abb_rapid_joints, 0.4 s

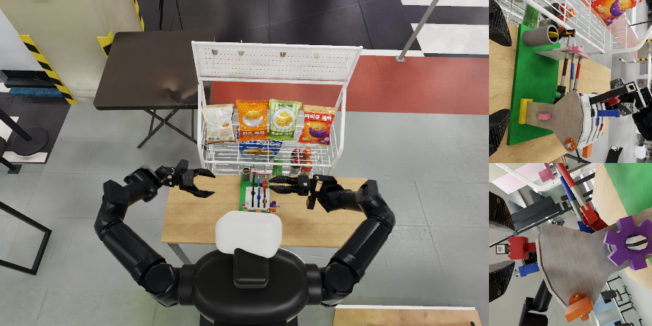R joints 93 -136 -34 -79 61 39 -69, 453 -106 198, 5 100 -1, -92 5 40, 37. L joints 92 130 46 -73 73 -29 -49, 475 141 138, 5 -88 -47, -100 -5 0, 80. Camera -112 20 1347, 50 -1 -86, 0 -100 1
T_ROB_R: MoveAbsJ [92.8,-135.5,-34.3,-79.5,61.4,38.9,-68.9], vmax, fine, tool0;
T_ROB_R: g_MoveTo 36.7;
T_ROB_L: MoveAbsJ [91.5,130.1,45.8,-73.4,73.1,-29.4,-49.0], vmax, fine, tool0;
T_ROB_L: g_MoveTo 80.0;

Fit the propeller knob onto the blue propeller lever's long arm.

T_ROB_R: MoveAbsJ [85.7,-126.3,-28.8,-86.4,65.6,37.4,-63.9], vmax, fine, tool0;
T_ROB_R: g_MoveTo 36.5;
T_ROB_L: g_MoveTo 80.1;
